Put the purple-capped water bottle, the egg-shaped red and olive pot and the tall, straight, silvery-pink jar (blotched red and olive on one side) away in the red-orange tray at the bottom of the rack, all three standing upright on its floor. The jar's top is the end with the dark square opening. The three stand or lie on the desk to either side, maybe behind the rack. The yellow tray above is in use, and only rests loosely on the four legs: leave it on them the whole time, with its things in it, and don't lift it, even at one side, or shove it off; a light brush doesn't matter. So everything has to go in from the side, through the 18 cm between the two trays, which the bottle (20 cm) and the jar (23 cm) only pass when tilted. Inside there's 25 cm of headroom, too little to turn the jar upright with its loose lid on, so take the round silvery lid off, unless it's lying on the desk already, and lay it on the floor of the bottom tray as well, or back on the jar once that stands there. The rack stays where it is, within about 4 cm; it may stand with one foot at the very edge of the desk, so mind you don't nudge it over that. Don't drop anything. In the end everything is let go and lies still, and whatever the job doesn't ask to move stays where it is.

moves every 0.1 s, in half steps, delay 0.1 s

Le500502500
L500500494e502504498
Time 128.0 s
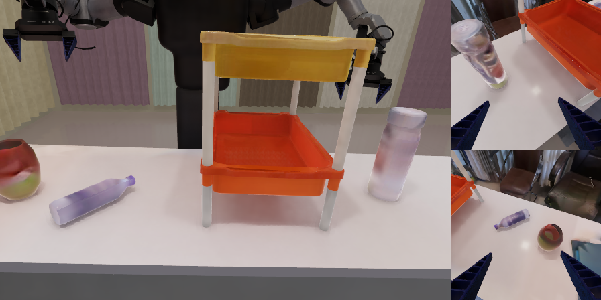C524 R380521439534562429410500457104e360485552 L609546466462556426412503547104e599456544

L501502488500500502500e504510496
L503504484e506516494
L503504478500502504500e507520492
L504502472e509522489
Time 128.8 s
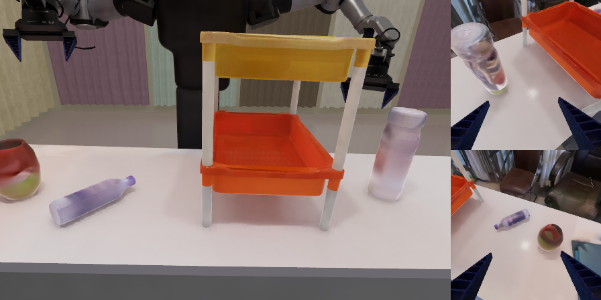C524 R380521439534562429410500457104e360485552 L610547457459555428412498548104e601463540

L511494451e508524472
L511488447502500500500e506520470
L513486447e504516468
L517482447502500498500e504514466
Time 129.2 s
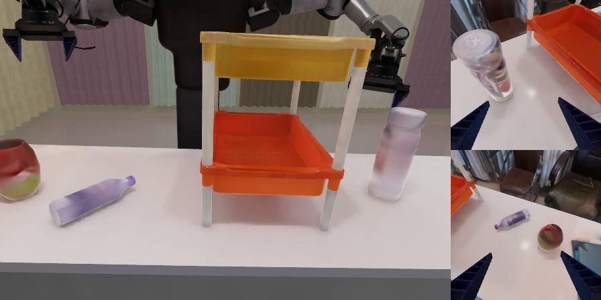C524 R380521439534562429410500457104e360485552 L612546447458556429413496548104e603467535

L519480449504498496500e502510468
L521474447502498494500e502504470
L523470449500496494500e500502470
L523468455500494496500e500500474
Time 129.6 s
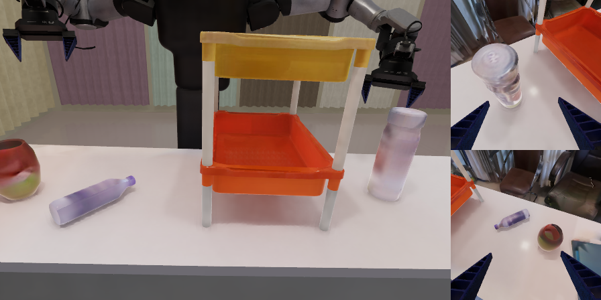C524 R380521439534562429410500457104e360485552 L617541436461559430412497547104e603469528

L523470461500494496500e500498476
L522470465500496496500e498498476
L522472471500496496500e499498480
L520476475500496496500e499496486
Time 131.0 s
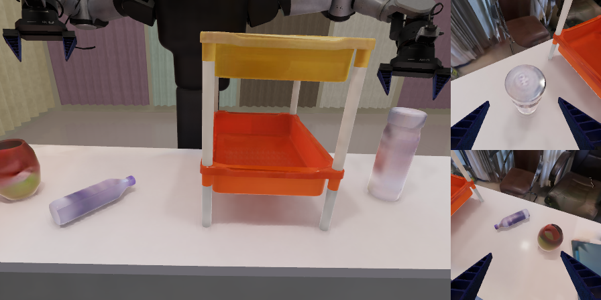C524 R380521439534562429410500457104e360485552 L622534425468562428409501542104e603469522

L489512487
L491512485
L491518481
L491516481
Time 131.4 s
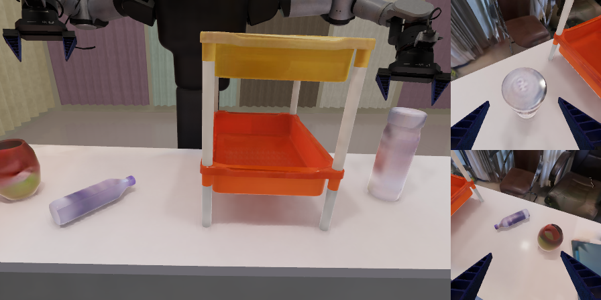C524 R380521439534562429410500457104e360485552 L621537422467562428409500542104e603472520

L491514479
L491516479
L489518477
L493514484
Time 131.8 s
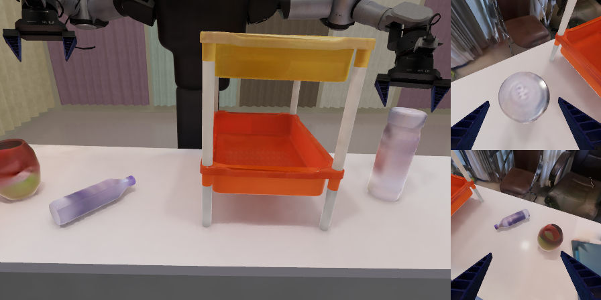C524 R380521439534562429410500457104e360485552 L619540418467562428409500542104e602476518

L493512486
L493512486
L493510488
L497508492
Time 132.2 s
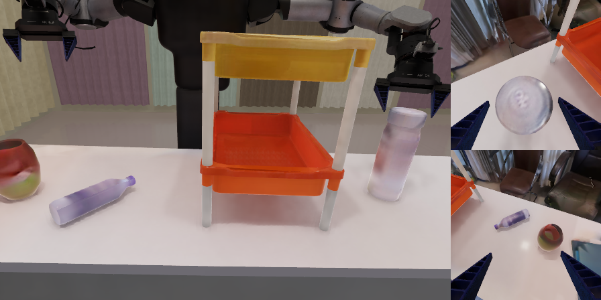C524 R380521439534562429410500457104e360485552 L617542415467561428409500542104e602479516

L498504496500500500460
L498504498500500500460
L500502500500500500460
L500502500500500500460
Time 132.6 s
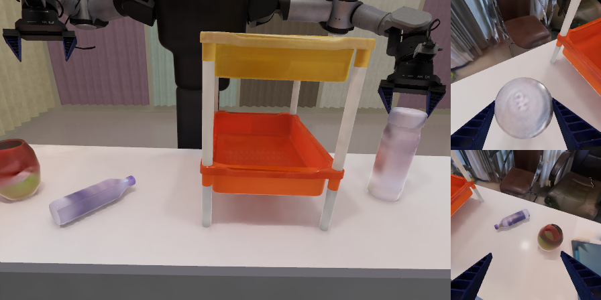C524 R380521439534562429410500457104e360485552 L617543415467561428409500542083e602479515

L500502500500500500460
L500502500500500500460
L500494500
L500486500
L500468500
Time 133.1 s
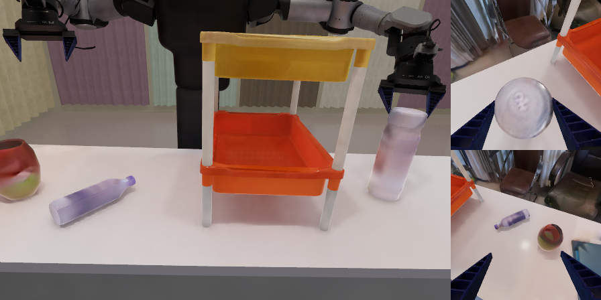C524 R380521439534562429410500457104e360485552 L617542415467561428409500542083e602479515

L498452500
L498430498
L498416498
L498408498
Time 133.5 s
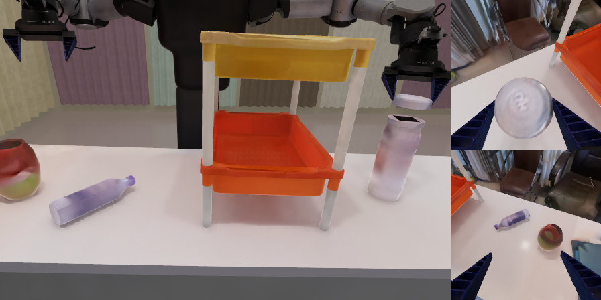C524 R380521439534562429410500457104e360485552 L618532415468562428409500541083e602472516

L496406498
L496444498
L496478496
hold
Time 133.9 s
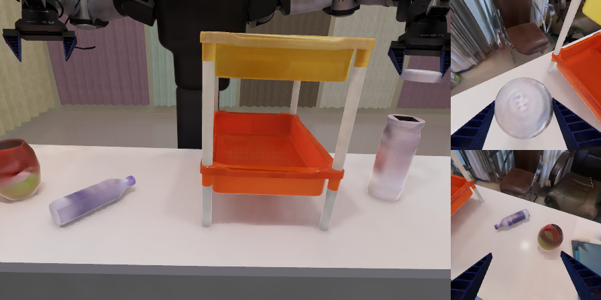C524 R380521439534562429410500457104e360485552 L617518415468562428409501542083e601465517

hold
L492506501500502502490e500502500
L475524508502510504490e502510500
L453550519504520506490e502520498
L430568528501526508490e504528500
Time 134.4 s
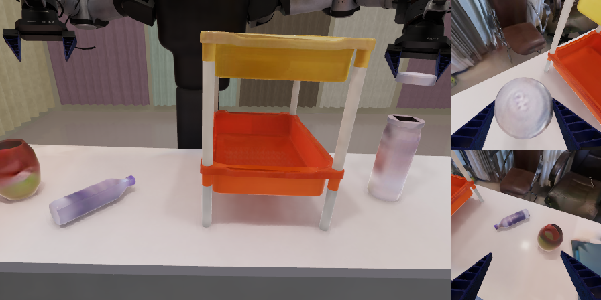C524 R380521439534562429410500457104e360485552 L612523417461561431412498548083e602467517

L411576536499532512490e504534502
L395582547499538516490e502540498
L386580555497540520490e502544498
L380572558491540521490e500548500
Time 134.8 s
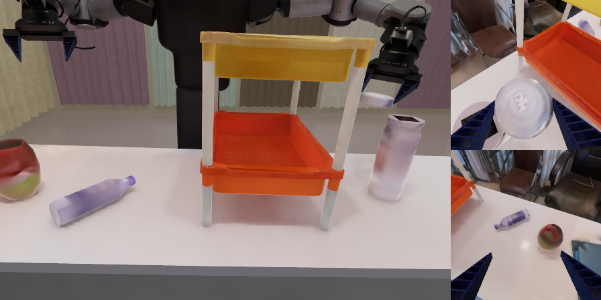C524 R380521439534562429410500457104e360485552 L595537424442556441426493567083e602474517

L382560558488536523490e500546502
L388548561486532525490e498546502
L398534555484528525490e496542502
L413524550486522525490e496538502
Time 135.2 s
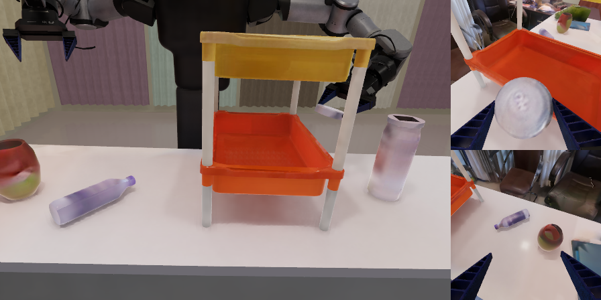C524 R380521439534562429410500457104e360485552 L569549437419537455449491585083e602484517

L427514541487516521490e496532502
L446508529489510515490e498522504
L469504520493506510490e498512504
L487502509e500504502
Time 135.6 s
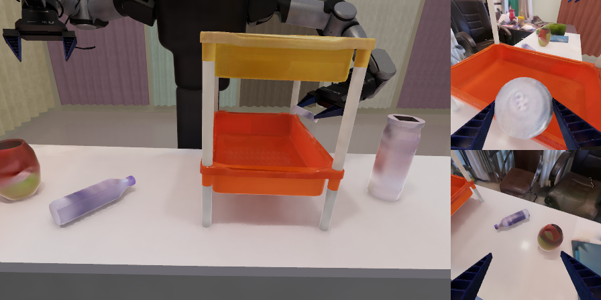C524 R380521439534562429410500457104e360485552 L558551443412524460457493590083e601489517

L496500502
hold
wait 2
L488500501
L478504501500504504490
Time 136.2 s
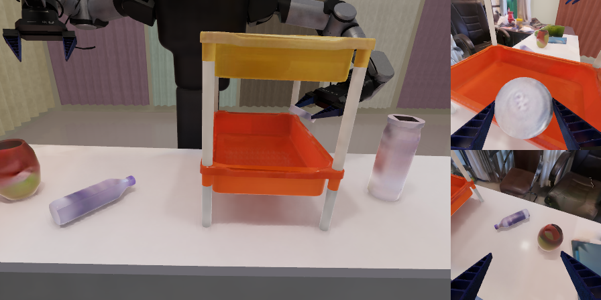C524 R380521439534562429410500457104e360485552 L557551443411523460458493590083e601490517

L474508502
L474510500500504500490
L474510502
L474512502498504502490
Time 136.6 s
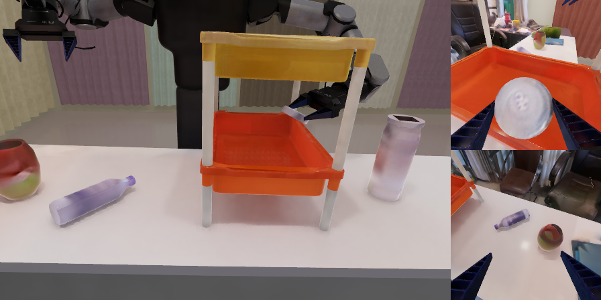C524 R380521439534562429410500457104e360485552 L552552444410522462460492591083e601491517

L472512502
L482508501
L486512501500504498490
L484520501500504496490
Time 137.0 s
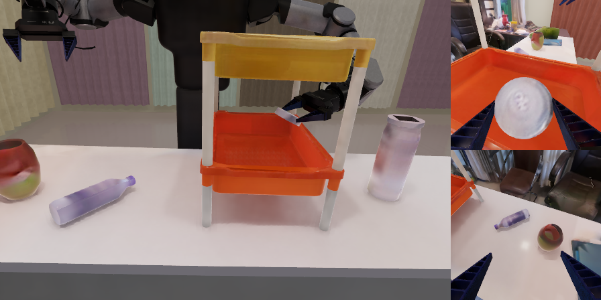C524 R380521439534562429410500457104e360485552 L548554444409521464462493592083e600493516

L482522501500504496490
L480522503500504496490
L482520501500502496490
L480518501499506492490
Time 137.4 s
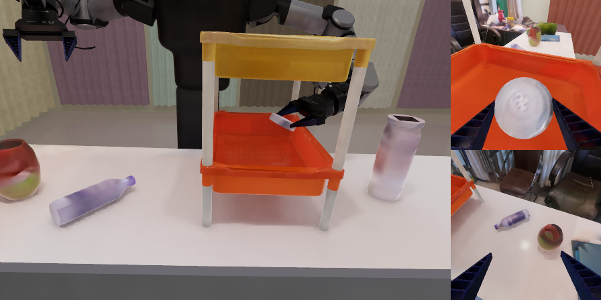C524 R380521439534562429410500457104e360485552 L544559444409524466464494593083e599495515

L478520503497510486490
L476518500497510486490
L484512501499506490490
L484510501499508488490
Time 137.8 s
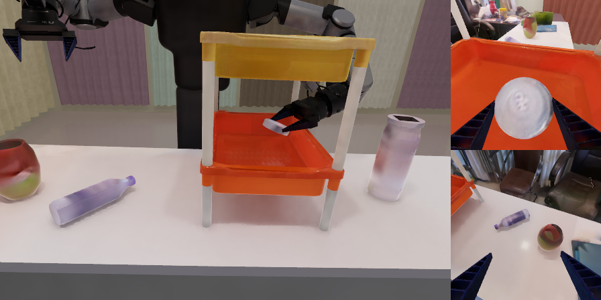C524 R380521439534562429410500457104e360485552 L539563444409530471469498595083e599494513

L480512503499512482490
L478510503499512484490
L478512503499510484490
L480516505501510482490
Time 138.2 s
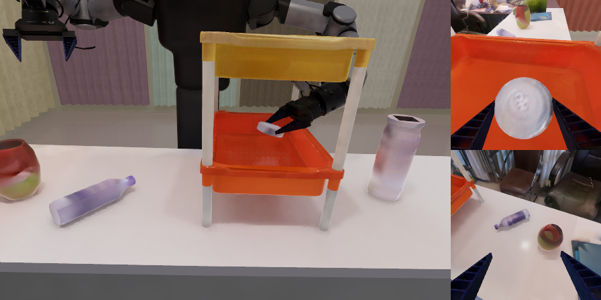C524 R380521439534562429410500457104e360485552 L535565445411540478476501597083e599492511

L482510503501510486490
L484512503501506488490
L486516503501504488490
L486516505501506488490
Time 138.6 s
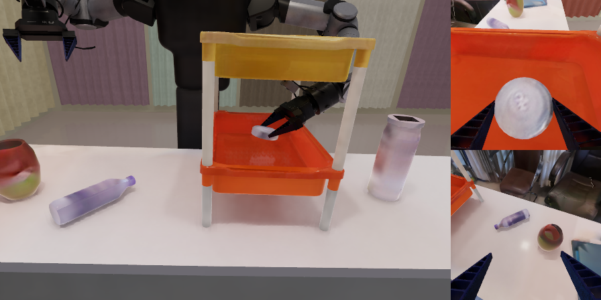C524 R380521439534562429410500457104e360485552 L531569446415549483482503598083e599490509

L492512501501504492490
L494510502500502494490
L494514504502500494490
L490512503502502494490
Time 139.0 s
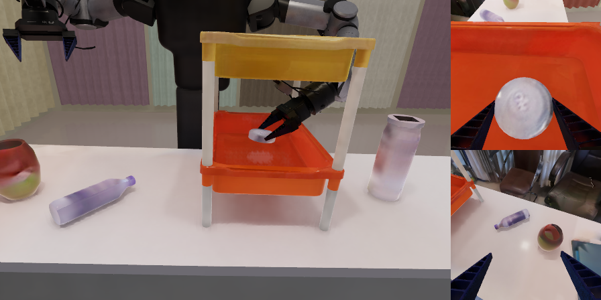C524 R380521439534562429410500457104e360485552 L530571446417554485484503599083e598489507

L492512503
L492510501502500496490
L494512502502500494490
L494508502
